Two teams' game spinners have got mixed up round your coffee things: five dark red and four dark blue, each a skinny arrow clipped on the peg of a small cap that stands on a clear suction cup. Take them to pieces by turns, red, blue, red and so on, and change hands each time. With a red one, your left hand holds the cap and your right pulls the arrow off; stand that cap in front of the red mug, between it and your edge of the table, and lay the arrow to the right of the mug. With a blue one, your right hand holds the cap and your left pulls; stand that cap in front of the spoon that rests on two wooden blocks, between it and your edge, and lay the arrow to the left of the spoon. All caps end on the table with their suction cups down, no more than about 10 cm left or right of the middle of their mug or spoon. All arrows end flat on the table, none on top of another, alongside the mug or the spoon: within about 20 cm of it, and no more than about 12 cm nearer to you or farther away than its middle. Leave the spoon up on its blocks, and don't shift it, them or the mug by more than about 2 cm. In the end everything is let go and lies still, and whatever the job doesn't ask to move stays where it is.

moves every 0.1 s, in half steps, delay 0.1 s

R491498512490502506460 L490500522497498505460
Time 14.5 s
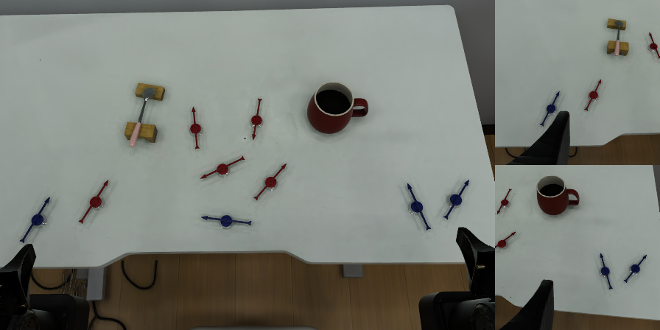C569 R574627281490567573599503511100 L424629275503566575600497498100

R481498524480502513460 L482498545495496511460
R474498535475504518466 L472502565492494516467
R472492542474506520485 L465504576491496520486
R471494546474508520495 L465512578491498520495
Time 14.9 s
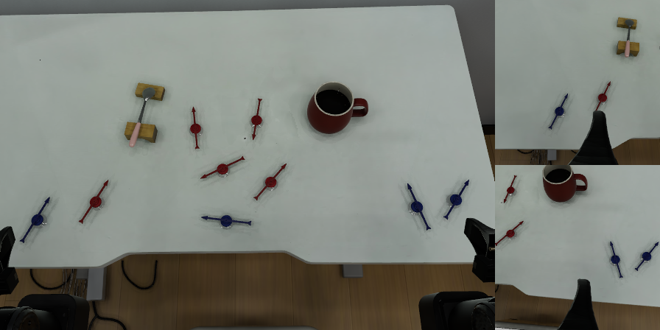C569 R571628283486576564599510510054 L422629281498569572600502501055

R473496547474510520500 L465516578491500520500
R475502549474512520500 L467524576491502520500
R475506549474514520500 L468530574491504520500
R474510551475514518500 L467538570491506520500
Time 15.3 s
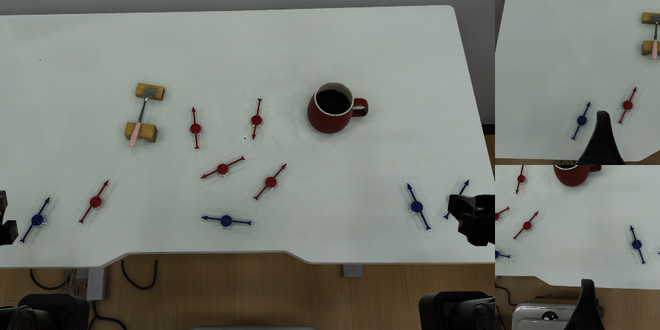C569 R567629290480584551598522502052 L416633293490573567599513501052

R475514554475514518500 L469542568489508520500
R477518554475516518500 L473548563489512518500
R476522552475516516500 L476552560490512516500
R478528550473518516500 L477560554488514513500
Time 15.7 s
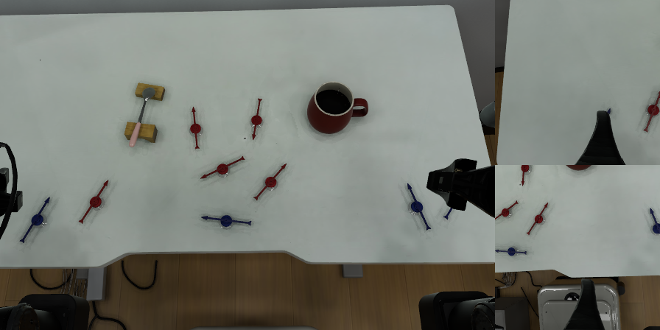C569 R563633297475589537595530491052 L412640304485577562597522496052

R480532551474520514500 L481564549489516511500
R481536549474520514500 L487570542489518510500
R481540549474520512500 L490572539489518510500
R481544547474520512500 L496576532490518506500
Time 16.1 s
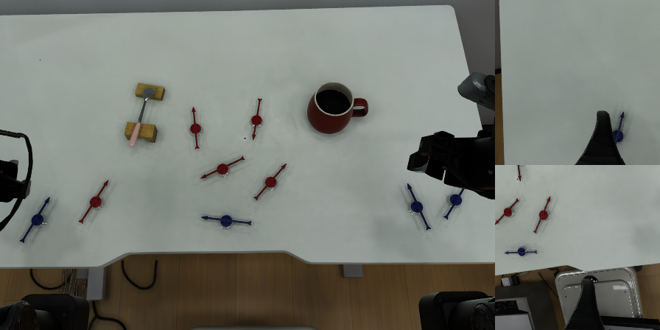C569 R560639304472593524591534476052 L409651311485581557595527486052

R482546545475520510500 L499578527489518503500
R483550539475520508500 L505580520490518497500
R486550538477520508500 L507580514491518496500
R487554534478520506500 L513582507491518494500
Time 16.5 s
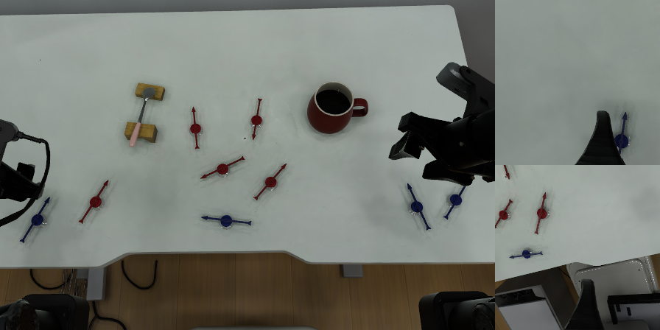C569 R557649309469595511586533461052 L408665314490585552593526475052

R487554532478520506500 L518582503491518494500
R488556528478520505500 L522580495492518492500
R489558524476520504500 L525578492495516488500
R491560520476520504500 L529576485496514484500
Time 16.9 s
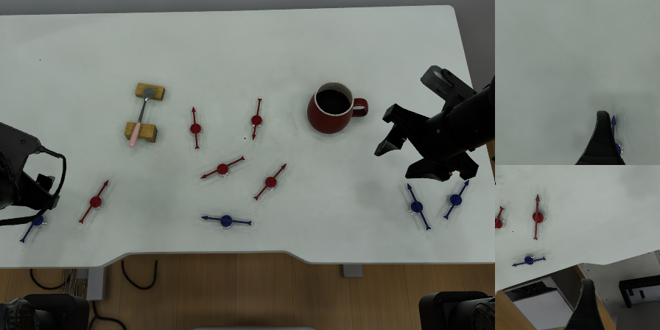C569 R555658313467594500581528448052 L411679314499588547591521464052

R491560518479520503500 L534572482496514484500
R494540515487514503500 L526546486497512489500
R496534514489514501500 L525538484497510489500
R497532512489512501500 L525538482497508487500
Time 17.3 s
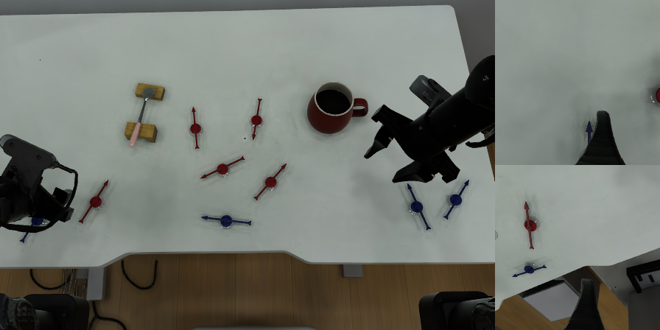C569 R554667314466594492575523438052 L415689312508589545590512459052

R497534510488512499500 L527538482497508487500
R498528508490510499500 L523530485499506489500
R500516508494508500500 L521522485500504492500
R500506506 L518520486500504494500
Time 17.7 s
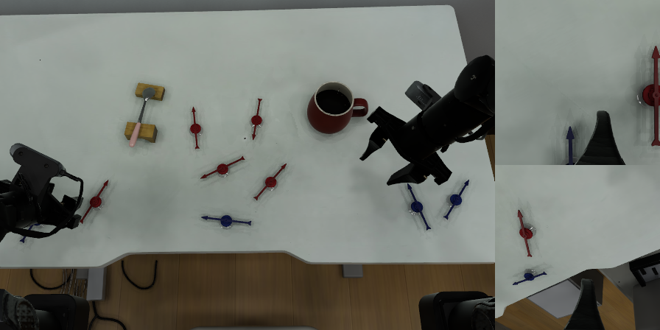C569 R553672315465593488572518433052 L418694310515589544590506457052

R500502506 L518516486498504493500
R501502504 L516516488498502493500
R501502504 L516516486498502493500
R501502504 L516516486498502493500
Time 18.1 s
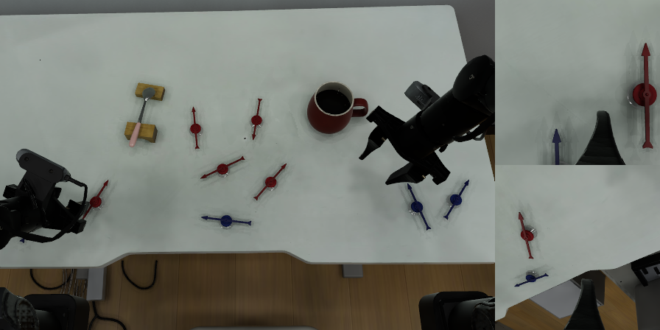C569 R553672315465593488572518433052 L420696309518588544590503456052

R501502504 L516514486500504494500
L511510489499504496500
L508504492
L506502493
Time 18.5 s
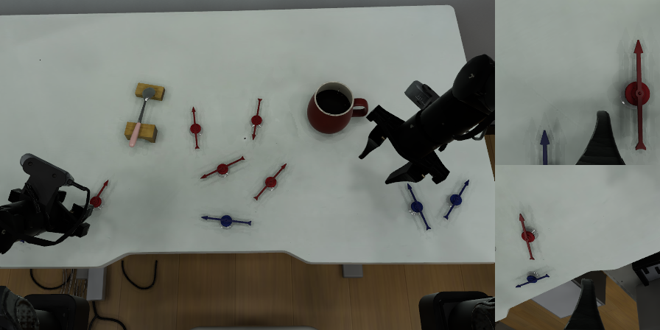C569 R553673316465593488571518432052 L422698308521588543589501455052

L506502493
L506502493
L506502493
L506502493
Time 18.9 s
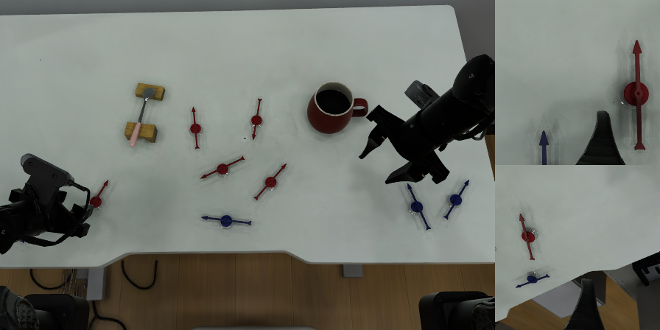C569 R553673316465593488571518432052 L422698308521588543589501455052

L503502495
hold
hold
hold
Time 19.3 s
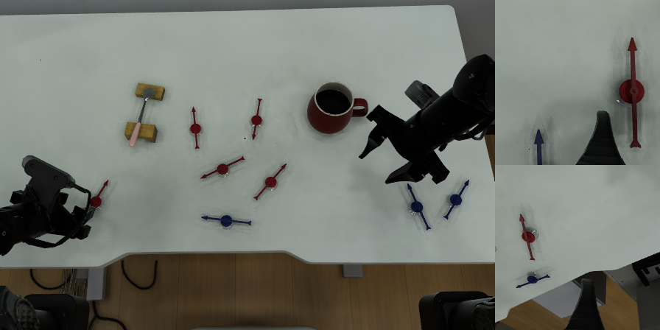C569 R553673316465593489571518432052 L422698307522588543589500454052

hold
L506518508501500498490
L515536514499500498490
L516548525500500500495
L509550536
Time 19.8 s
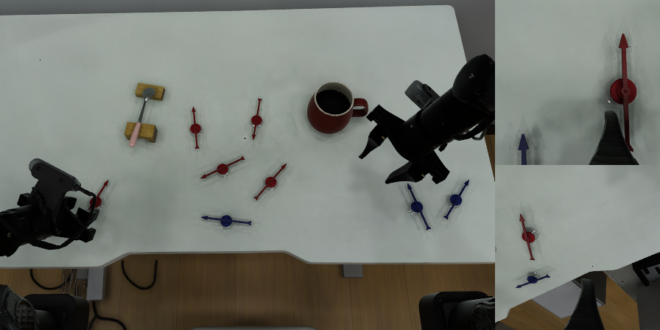C569 R553673316465593489571518432052 L425702307524588541588497453042

L503542536
L500534531
L499524527
L498518524
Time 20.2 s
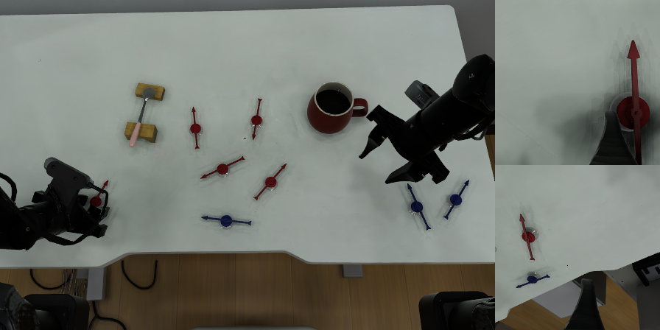C569 R553673316465593489571518432052 L427710310524588541588498453042

L497510520
L496504515
L494502513
L494502513
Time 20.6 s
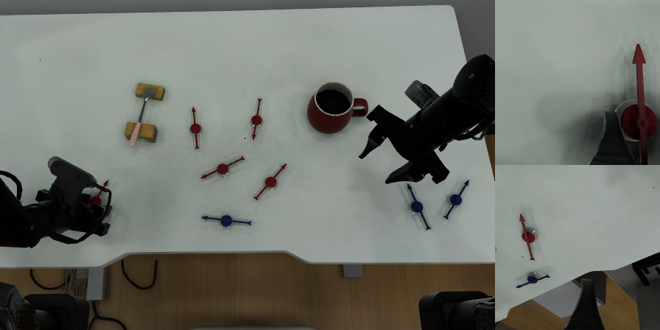C569 R553673316465593489571518432052 L427711311524588541588498453042

L494502513
L494502513
L495500511502498501469
L498500506502500501469
L499500504500500500483
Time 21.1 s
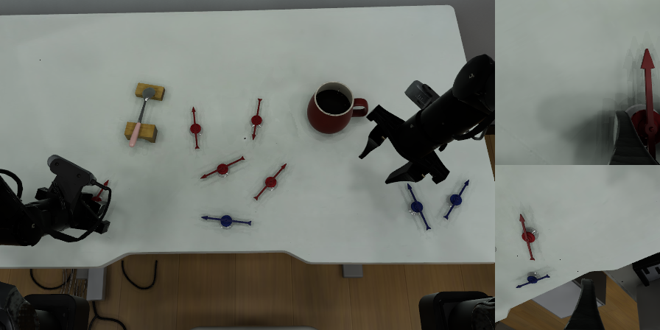C569 R553673316465593489571518432052 L427711312523588542588499453026

L499500502500500500489
L506470500504502501489
L515442498506502500489
L516434496506502500490
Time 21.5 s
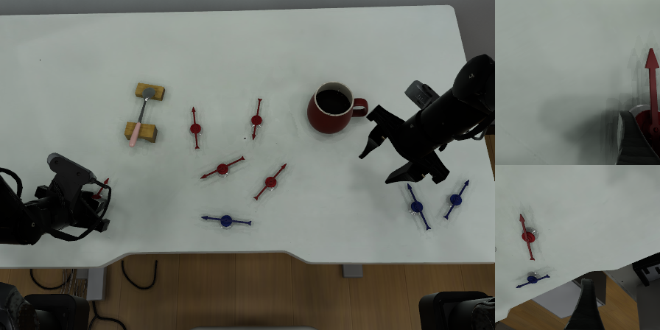C569 R553673316465593489571518432052 L427709313523587544588501453024

L538444489499508498490
L560454485495516495490
L565462482493518494490
L574476480491522496490
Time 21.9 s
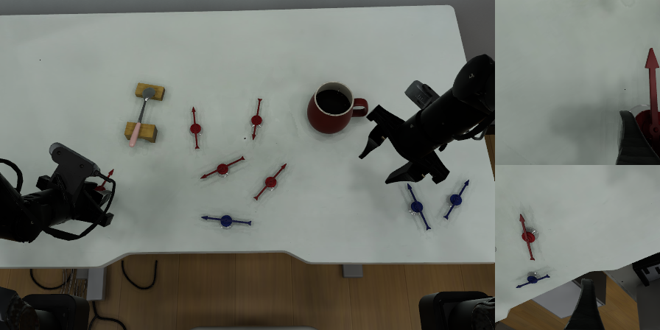C569 R553673316465593489571518432052 L433700314526586545586501449024

L580488478488526497490
L584496481488528497490
L584496487490528497490
L585496493492528498490
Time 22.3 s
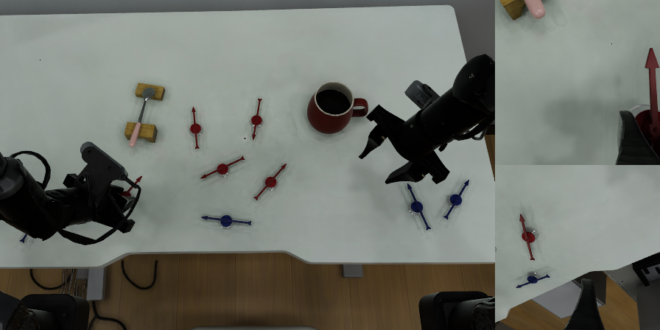C569 R553673316465593489571518432052 L446698310533588535577496437024

L582494495494526500490
L583494493494524500490
L585494493496524501490
L580494494496522501490
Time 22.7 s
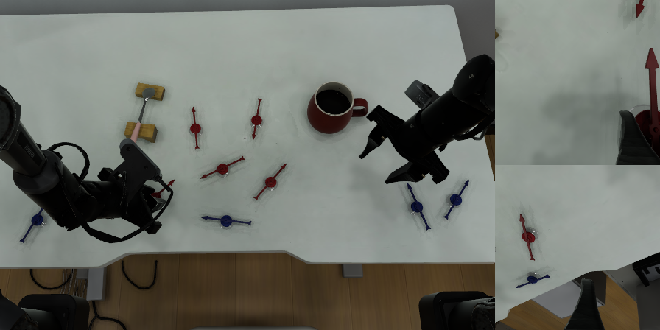C569 R553673316465593489571518432052 L460698309538589526567493426024

L582494495498522501490
L582496495499520504490
L580496494499518504490
L581498492499516504490
